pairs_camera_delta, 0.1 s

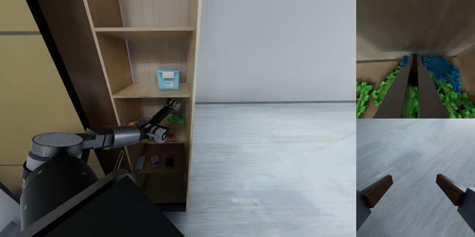R 785 635 481, 50 31 81, 75 31 -58, 74. L -41 -48 1223, 11 29 95, 99 -3 -10, 0. Base. Head 40 29. Camera 584, -1 -88 -48

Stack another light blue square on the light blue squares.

R: position x=+0 y=+0 z=+0 | L: position x=+0 y=+2 z=+2 | base forward=+0 left=+0 turn_left=+0.0
